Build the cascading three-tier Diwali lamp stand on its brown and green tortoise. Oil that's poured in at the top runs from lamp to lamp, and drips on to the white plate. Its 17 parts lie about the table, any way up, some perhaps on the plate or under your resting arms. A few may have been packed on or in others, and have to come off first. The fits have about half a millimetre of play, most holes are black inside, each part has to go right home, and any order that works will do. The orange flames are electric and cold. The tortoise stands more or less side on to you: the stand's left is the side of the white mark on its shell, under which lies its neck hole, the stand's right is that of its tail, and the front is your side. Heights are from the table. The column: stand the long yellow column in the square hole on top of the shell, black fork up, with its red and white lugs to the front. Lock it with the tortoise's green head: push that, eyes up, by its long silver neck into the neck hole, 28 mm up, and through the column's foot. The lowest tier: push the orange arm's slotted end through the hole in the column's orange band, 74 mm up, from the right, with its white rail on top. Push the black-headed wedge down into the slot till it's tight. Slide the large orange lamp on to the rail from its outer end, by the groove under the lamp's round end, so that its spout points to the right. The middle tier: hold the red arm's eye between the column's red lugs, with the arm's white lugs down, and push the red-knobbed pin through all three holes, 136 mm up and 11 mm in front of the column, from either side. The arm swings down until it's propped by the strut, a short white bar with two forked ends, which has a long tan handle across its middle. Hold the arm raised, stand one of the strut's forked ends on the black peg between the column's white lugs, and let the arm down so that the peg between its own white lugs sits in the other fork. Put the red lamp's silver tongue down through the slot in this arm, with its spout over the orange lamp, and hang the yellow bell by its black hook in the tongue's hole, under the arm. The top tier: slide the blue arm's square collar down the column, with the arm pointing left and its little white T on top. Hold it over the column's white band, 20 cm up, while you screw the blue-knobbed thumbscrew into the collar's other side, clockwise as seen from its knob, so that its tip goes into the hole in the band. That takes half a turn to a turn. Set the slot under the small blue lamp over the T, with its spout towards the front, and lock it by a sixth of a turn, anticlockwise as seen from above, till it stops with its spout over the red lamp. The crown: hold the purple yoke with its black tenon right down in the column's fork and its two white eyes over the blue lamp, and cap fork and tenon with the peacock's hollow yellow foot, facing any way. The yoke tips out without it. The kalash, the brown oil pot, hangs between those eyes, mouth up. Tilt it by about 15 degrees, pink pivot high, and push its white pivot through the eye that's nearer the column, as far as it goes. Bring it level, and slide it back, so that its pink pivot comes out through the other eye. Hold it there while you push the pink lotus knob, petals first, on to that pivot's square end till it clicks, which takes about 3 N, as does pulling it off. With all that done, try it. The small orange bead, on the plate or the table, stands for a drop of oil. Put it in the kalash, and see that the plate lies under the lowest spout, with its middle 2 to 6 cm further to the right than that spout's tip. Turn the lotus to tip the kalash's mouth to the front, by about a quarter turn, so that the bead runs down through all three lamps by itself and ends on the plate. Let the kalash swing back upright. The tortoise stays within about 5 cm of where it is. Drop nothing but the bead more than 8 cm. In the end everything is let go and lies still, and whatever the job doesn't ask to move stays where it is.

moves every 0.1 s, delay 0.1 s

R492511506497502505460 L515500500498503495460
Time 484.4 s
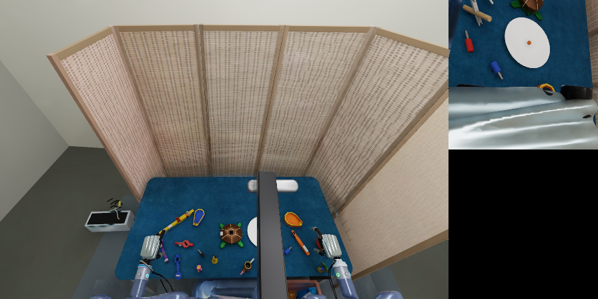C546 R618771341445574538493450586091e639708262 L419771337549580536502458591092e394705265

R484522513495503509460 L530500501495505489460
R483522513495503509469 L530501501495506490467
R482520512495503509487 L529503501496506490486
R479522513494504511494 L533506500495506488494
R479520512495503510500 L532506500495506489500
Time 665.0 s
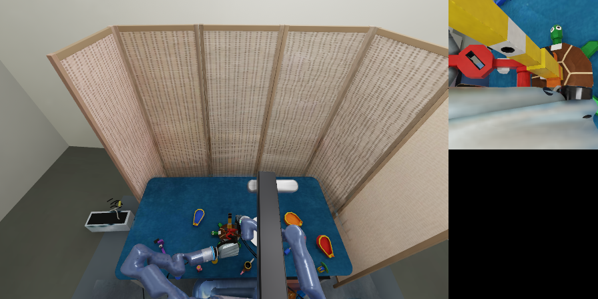C546 R516792364449574457499550587016e571701322 L505779344506570571600501491013e411715307

R504500501
R503500501
R503500501
R502500501
R502500501
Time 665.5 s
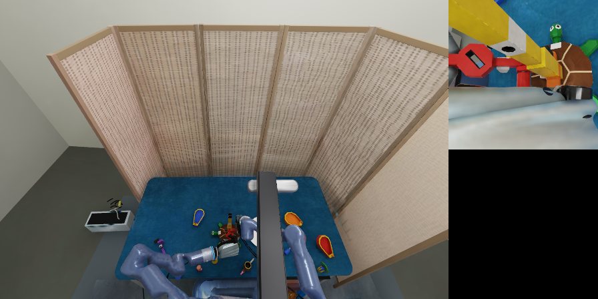C546 R516792364449575457500550587016e570701322 L505779344506570571600501492013e411715307

hold
R500500501
R499500501
R498500500
R497500500
R498500500
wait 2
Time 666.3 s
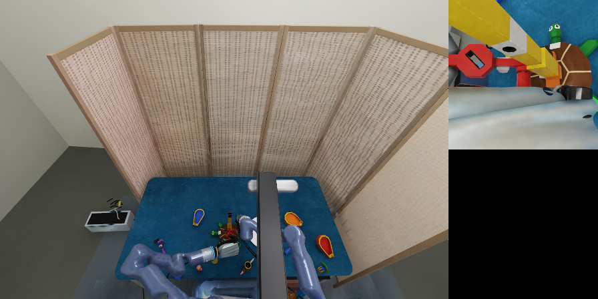C546 R516792365450575458501549587016e569701322 L505779345505570571600501492013e411715307

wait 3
R498500500
R497500500
R497500500
R497500500
R498500500
R500500500
hold
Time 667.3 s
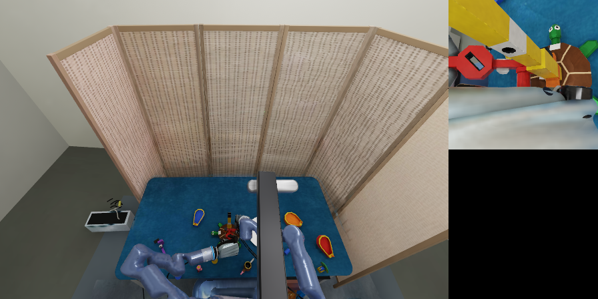C546 R515792365450575458501549587016e569701322 L505780345505570571600501492013e411714307

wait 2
R500500500500500500517
R500500500500500500517
R500500499500500500513
hold
R503494500
R505489501
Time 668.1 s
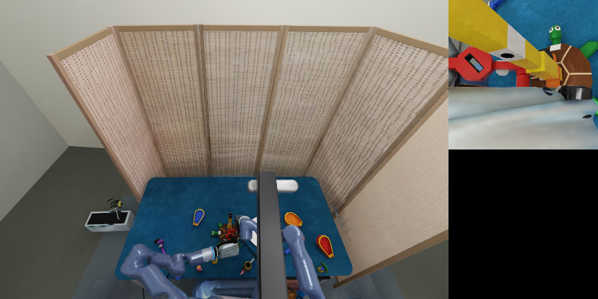C546 R515792365450575457500549587023e570701322 L506779344506570571600501491013e411715307

R511479502
R517473501
R526485497498507501512
R532503489496512502512
R532511486495512502507
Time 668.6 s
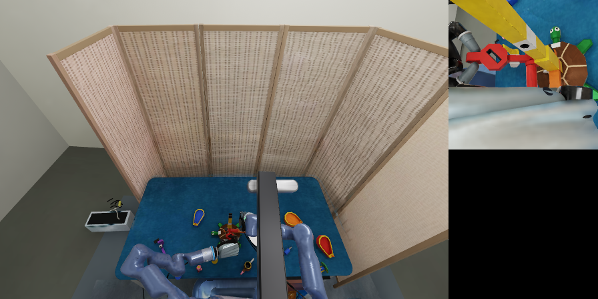C546 R523784364446574459504550586029e577695321 L506779344506570571600500491013e411715307

R531511487496511502500
R531512485496512502500
R531514485496512501500
R530513485496512502500
R531513483496512502500e526509495
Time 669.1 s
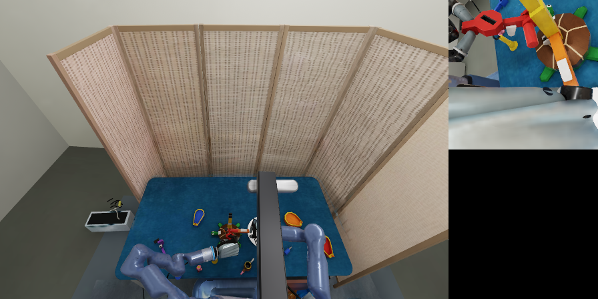C546 R538790357435568467520557580031e589696320 L506779344506570571600500492013e411715307

R530513483496512502500e525509494
R528512483496512502500
R529512481496512502500
R528511482496512502500
R528511481496512502500
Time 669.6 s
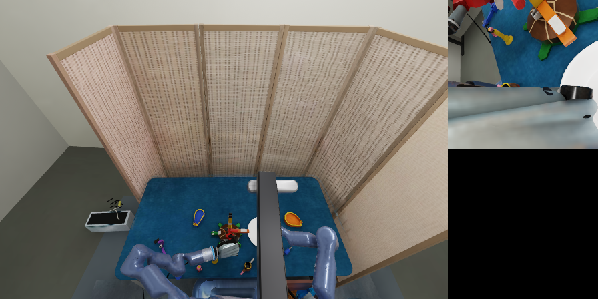C546 R552796349425563478533564570031e601699316 L505779344506570571600501492013e411715307

R528511479496513502500
R525511480496511502500
R522509482496510502500
R519508483497510502500
R517507484497509501500
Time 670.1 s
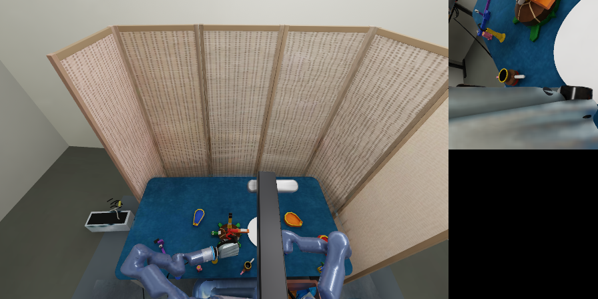C546 R564801339420559490544569557032e611700311 L505779344506570571600501492013e411715307

R513505488498506501500
R510504491498505501500
R506505492498504501500
R503505493499504501500
R502505493499504501500
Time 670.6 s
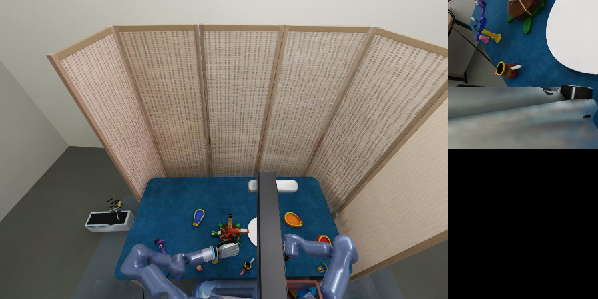C546 R569803335418557497548572550032e615701308 L505779344506570571600501492013e411715307

R502505493498503501500
R502505493498503501500
R502505493499503501500
R501504494
R500502497
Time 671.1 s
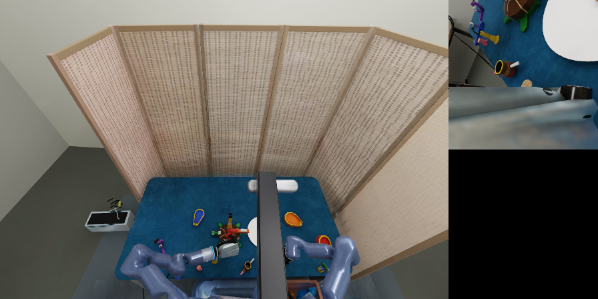C546 R570805332417555501549574546032e617703307 L505779345506570571600501492013e411715307

hold
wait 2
R494505499499500500505
R488509499499501500505
R486510500
R487509500
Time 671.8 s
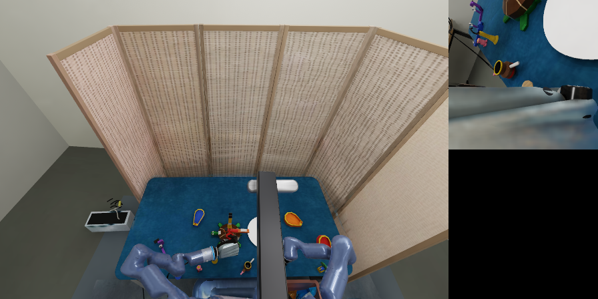C546 R567808331416555501549574545033e615706309 L505779345506570571600501492014e411715307

R490507500
R491506500
R496505501501499499485
R498505500501499499485
R500505500500500499485
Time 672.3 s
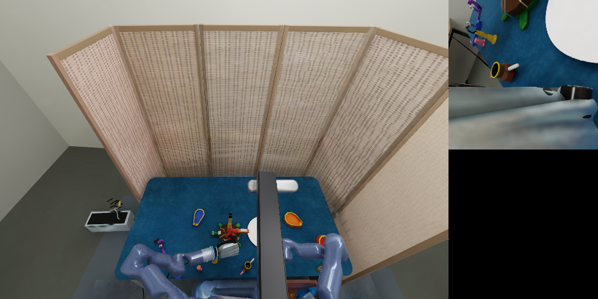C546 R562811331417555501549574546028e611710312 L505779345506570571600501492014e411715307

R499504500500500500492
R500502501
hold
R500500499499500500487
R500500499499500500487
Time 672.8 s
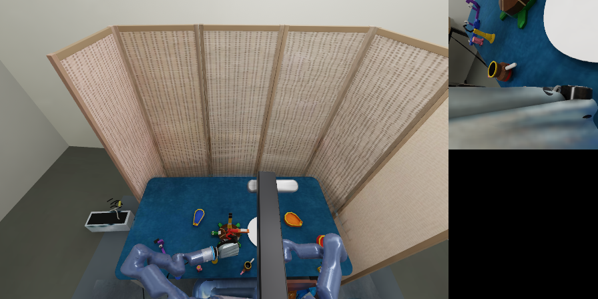C546 R562813331417555501550574546014e610711312 L505779345506570571600501492014e411715307

R499500500500500500490
R499500501501500500490
R500500500500500500490
hold
hold
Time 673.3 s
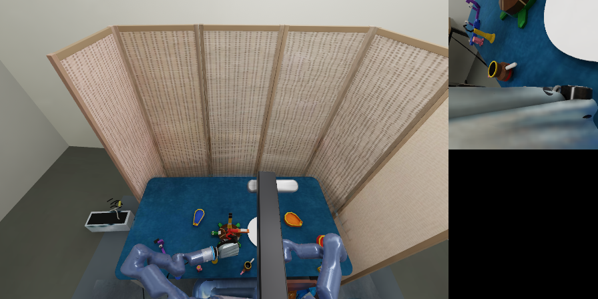C546 R562813331417555501550574545014e610711312 L505779345506570571600501492014e411715307

R500495501
R500490501
R500482500
R500477499
R500485500
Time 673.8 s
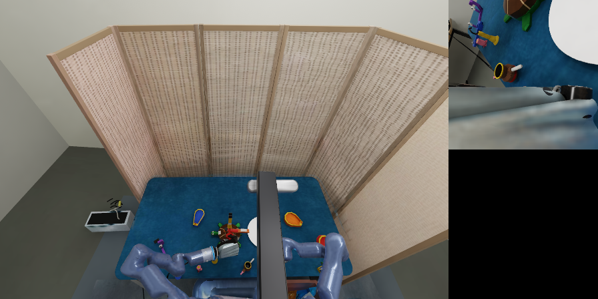C546 R562808331417555501550574545014e611707312 L505779345506570571600501492014e411715307

R500496500
hold
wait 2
R494492505502505505490
R486483511504510510490
R480482514505513513490
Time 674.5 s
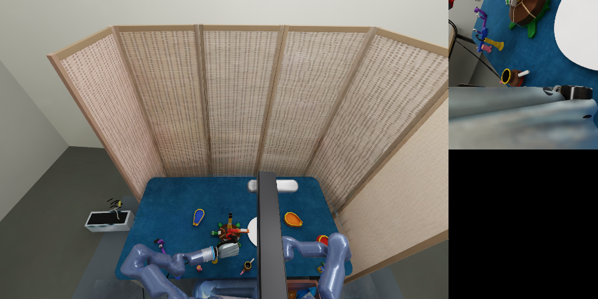C546 R560803333415552506549575544014e612705311 L505779345506570571600501492014e411715307

R478485514505513513490
R477489513506512513490
R476491514506511513490
R474493512506511513490
R473493513506512513490
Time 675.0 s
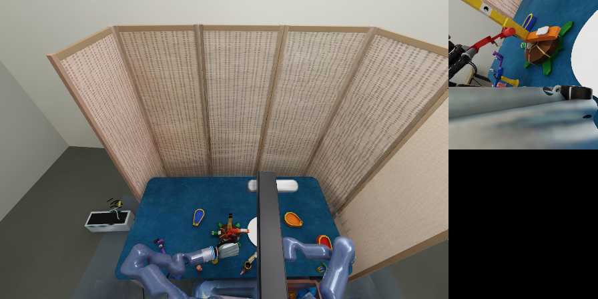C546 R549797340410529531541581542014e615708309 L505779345506570571600501492014e411715307

R471495512506510513490
R471496513507510513490
R470498513507511513490
R470500513507511513490
R469502513507511513490
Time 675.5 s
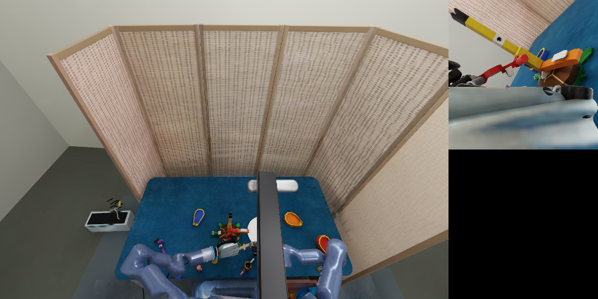C546 R534795347415504552530585544014e612721310 L505779345506570571600501492014e411715307

R471504512506510512490
R482502507504506507490
R485503506504505505490
R485505508504506506490
R482505505503505507490
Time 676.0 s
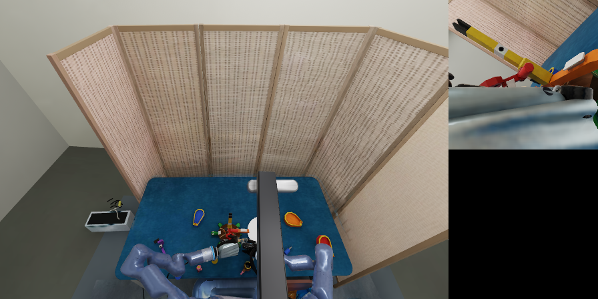C546 R523796352424485563523585547014e606735309 L505779345506570571600501492014e411715307

R486504505503504506490
R491503503502502504490
R495504504501502502490
R496504504
R495505504501501502490
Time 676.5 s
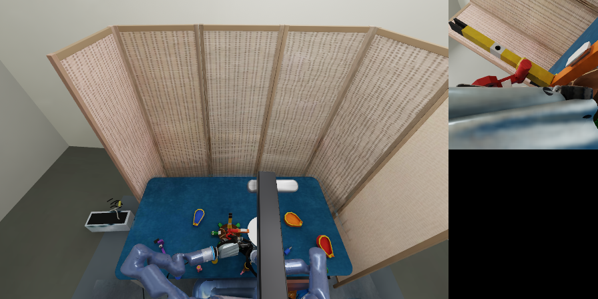C546 R518798354429478567520585549014e601743307 L505779345506570571600501492014e411715307

R495504504
R496505504500501502490
R496505504500502502490
R498503502
hold
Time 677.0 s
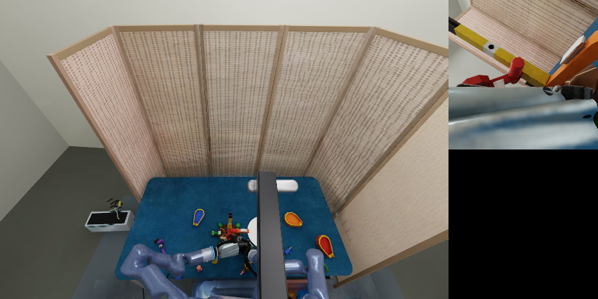C546 R516800357431475568518585550014e599745306 L505779345506570571600501492014e411715307

hold
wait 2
R500501501
R501503501501500501490
R501504502
R500505503500500501490
